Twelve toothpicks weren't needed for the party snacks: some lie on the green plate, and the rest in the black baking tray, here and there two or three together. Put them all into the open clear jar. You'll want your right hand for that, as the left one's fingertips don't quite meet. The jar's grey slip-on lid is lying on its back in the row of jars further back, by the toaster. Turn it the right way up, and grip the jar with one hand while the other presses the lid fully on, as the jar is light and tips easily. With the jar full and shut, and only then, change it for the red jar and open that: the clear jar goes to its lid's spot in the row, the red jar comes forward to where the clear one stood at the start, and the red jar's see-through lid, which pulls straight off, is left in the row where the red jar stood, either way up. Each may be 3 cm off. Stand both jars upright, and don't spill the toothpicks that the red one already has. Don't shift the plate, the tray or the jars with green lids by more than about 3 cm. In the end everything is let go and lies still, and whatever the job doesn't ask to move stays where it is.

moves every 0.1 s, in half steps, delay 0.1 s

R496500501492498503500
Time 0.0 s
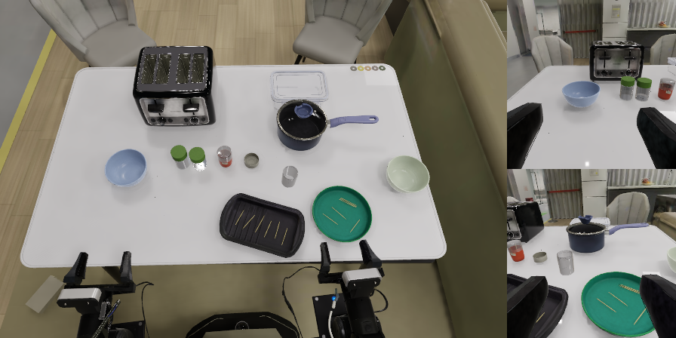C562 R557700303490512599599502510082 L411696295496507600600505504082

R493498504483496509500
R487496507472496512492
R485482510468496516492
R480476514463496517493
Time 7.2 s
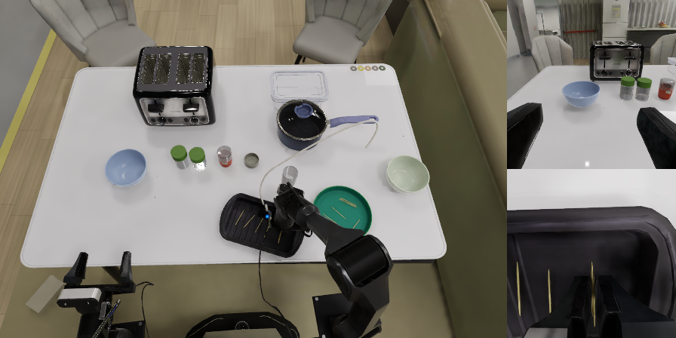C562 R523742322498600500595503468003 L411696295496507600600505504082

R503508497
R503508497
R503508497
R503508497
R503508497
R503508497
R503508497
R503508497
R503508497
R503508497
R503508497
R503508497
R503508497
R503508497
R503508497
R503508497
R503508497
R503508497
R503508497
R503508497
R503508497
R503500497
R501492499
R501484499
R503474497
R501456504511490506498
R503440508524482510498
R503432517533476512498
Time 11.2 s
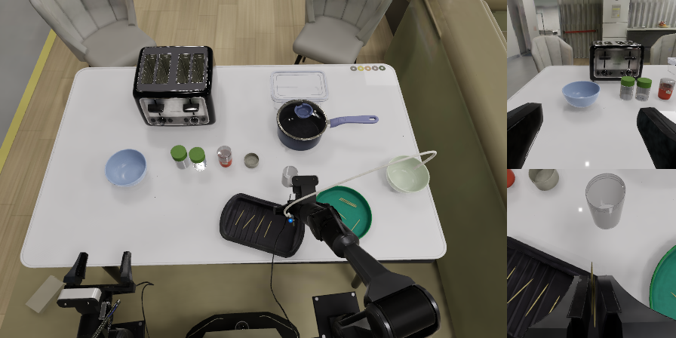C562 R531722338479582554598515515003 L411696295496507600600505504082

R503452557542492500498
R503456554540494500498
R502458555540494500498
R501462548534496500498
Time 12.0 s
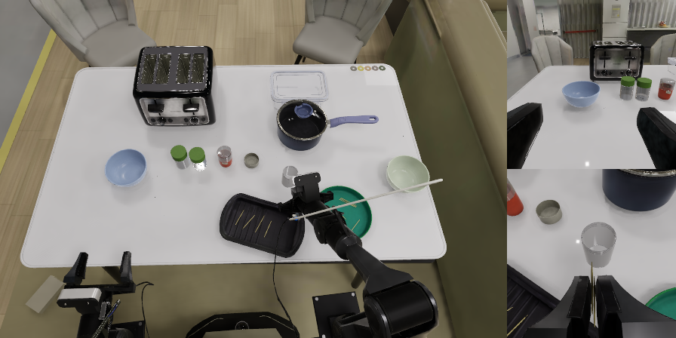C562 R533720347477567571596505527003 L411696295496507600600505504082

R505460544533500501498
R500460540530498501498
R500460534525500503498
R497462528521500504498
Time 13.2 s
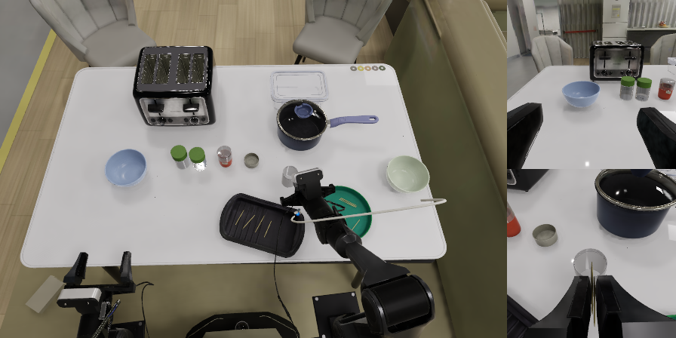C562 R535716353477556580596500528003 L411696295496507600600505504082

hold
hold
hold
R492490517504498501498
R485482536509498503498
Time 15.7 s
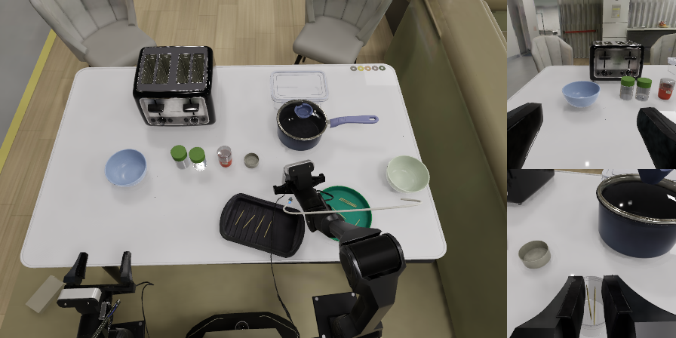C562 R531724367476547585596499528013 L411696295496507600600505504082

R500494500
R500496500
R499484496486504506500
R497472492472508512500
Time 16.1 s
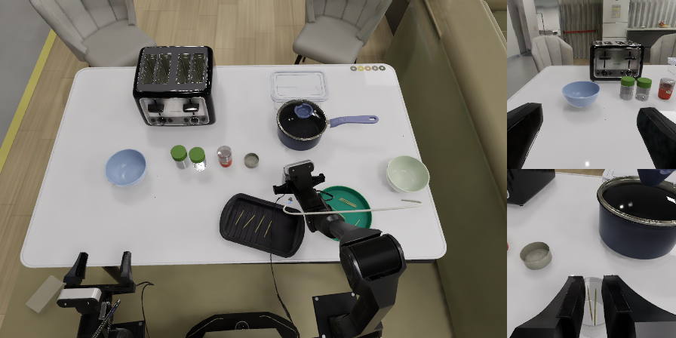C562 R530723367475547585596500528013 L411696295496507600600505504082

R493474485462512516500
R488480480458514517500
R481500468456514516508
R477514455454512516509
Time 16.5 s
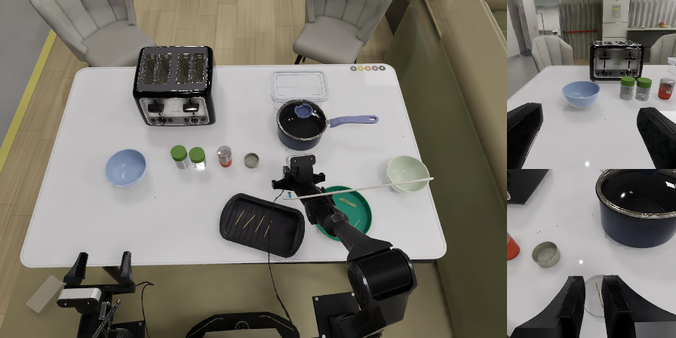C562 R529718364476557578597510522013 L411696295496507600600505504082

R471522447453510513514
R470524442453510510510
R471524441455512506513
R474524441456512502510
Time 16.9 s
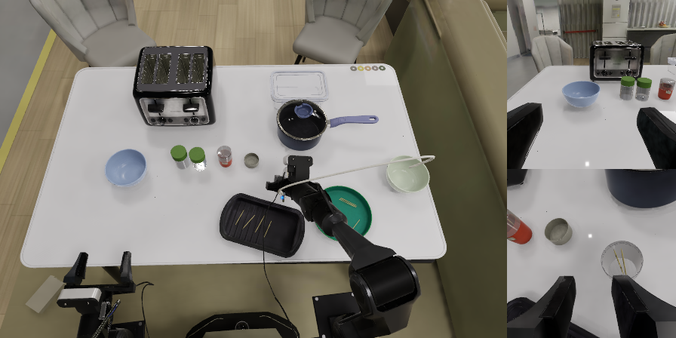C562 R524720356474572565596525511030 L411696295496507600600505504082

R475526439455512501514
R477526438455512498510
R477528435453512496513
R478530434453514496510
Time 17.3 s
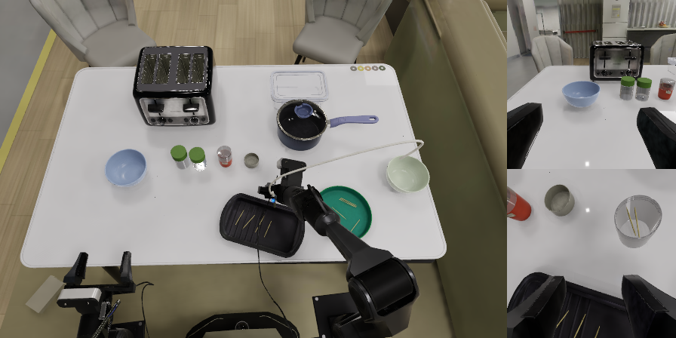C562 R518722346476584548596529497051 L411696295496507600600505504082

R482534438453516493508
R487542439450518491500
R491550444449520486500
R494552446450522485500
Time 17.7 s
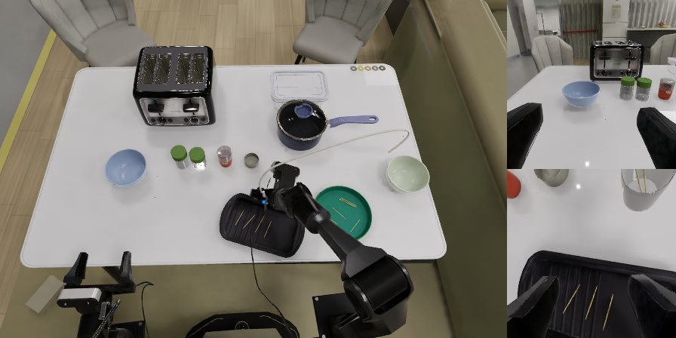C562 R513723339480592534595527483061 L411696295496507600600505504082

R501542456462516485500
R505542458464514485500
R508542460464514485500
R509542459464514482500
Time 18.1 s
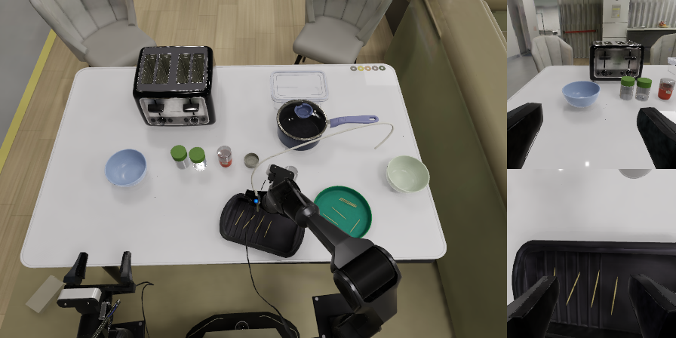C562 R511727335485596522593521471061 L411696295496507600600505504082

R512536462469510483500
R514532463470508485500
R514532463470510485500
R515532462469510483500
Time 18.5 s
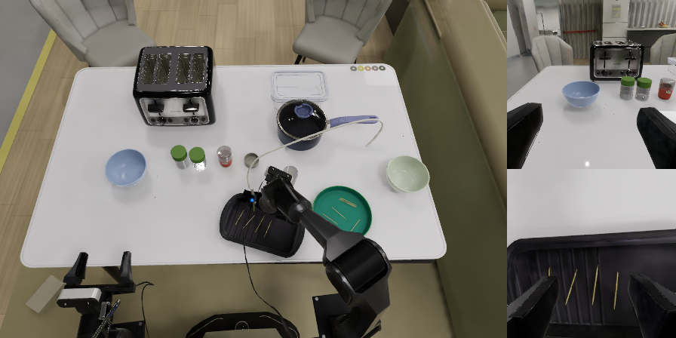C562 R510730333489598515592516464061 L411696295496507600600505504082

R515534459467512482500
R517530460470510482500
R518524462474506483500
R521520464477502486500
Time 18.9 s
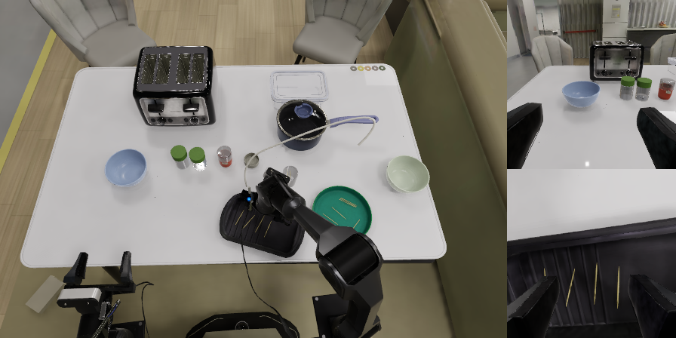C562 R509732332492599509590511457061 L411696295496507600600505504082

R522516466480500486500
R522516469480500486500
R522516469480500486500
R522516469481498487500
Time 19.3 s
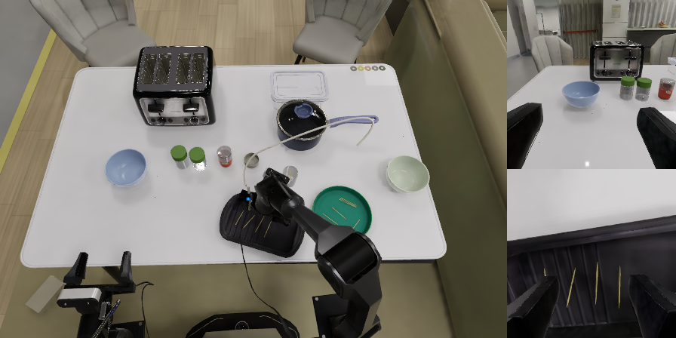C562 R508733332493599509589510456061 L411696295496507600600505504082

R521512470483498489500
R515508476486498492500
R513504481490498493500
R507502490494500497500
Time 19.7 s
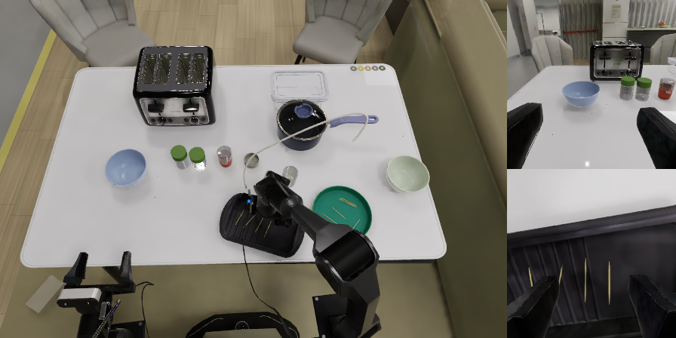C562 R510734329497600502590504456061 L411696295496507600600505504082

R503500494
hold
hold
R501516499499500499480
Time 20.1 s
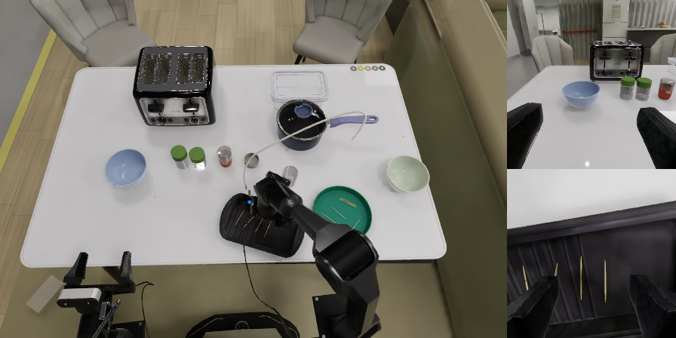C562 R511734328498600501590503456061 L411696295496507600600505504082

R501530499500500500480
R501538499500500500490
R501542499
R500536500
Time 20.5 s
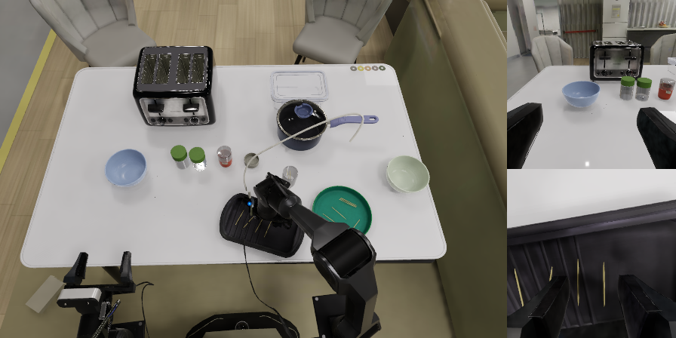C562 R511737328498600500590501456041 L411696295496507600600505504082

R500530500
R500522500
R500516500
R501512499
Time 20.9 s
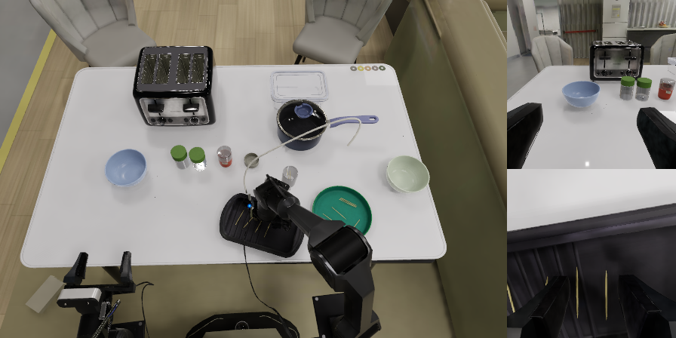C562 R511741328498600500590502456041 L411696295496507600600505504082

R501510499
R503508497
R501508499
R501508499500500500460
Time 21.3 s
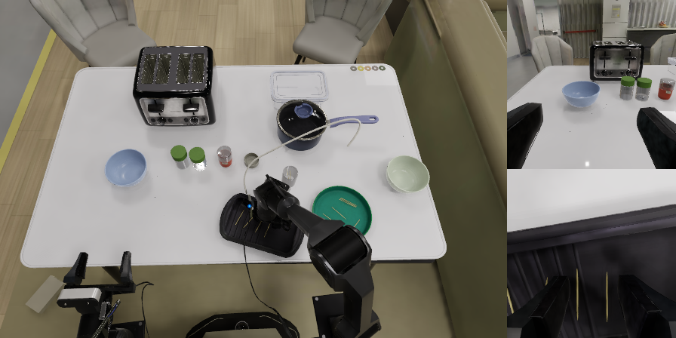C562 R511742328498600500590502456041 L411696295496507600600505504082

R501506499500500500460
R503506497499500499475
R501504496499500499494
R503504497
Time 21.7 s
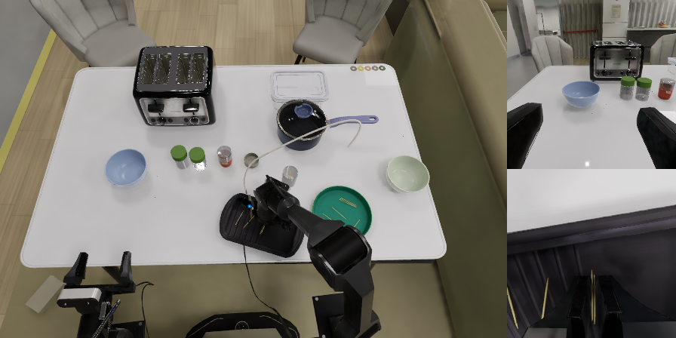C562 R511742328498600500590502456003 L411696295496507600600505504082

R503504497
R503504497
R501504499
R501504499
R501502499
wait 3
R501498499
R500492500
R500482500
R499472501
R501456504511490506497
R502440510521478512497
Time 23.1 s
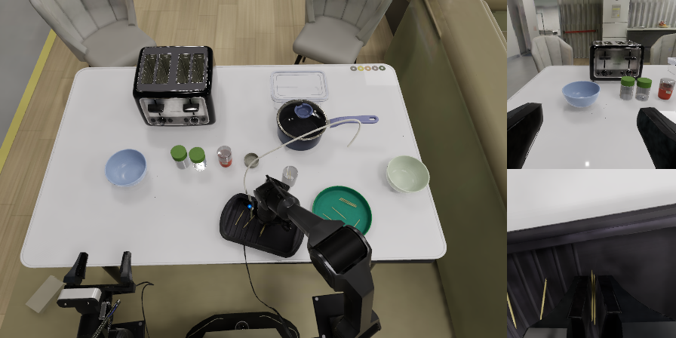C562 R511742328498600500590502456003 L411696295496507600600505504082

R502428518531470517497
R500420528540468519497
R506422537543470516497
R509426542544472515497
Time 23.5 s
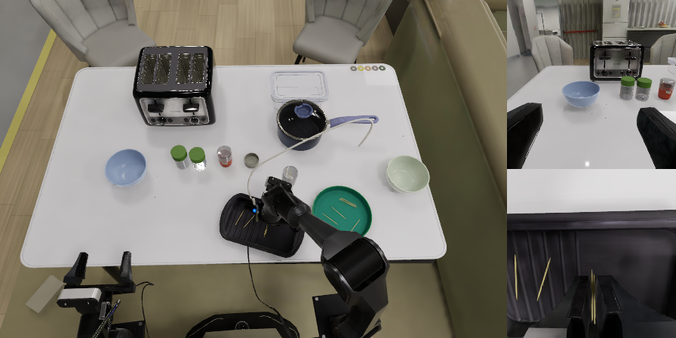C562 R513736327493599508595509469003 L411696295496507600600505504082

R513428547545474514497
R516430552547474512497
R519432555550476509497
R519432558551476508497
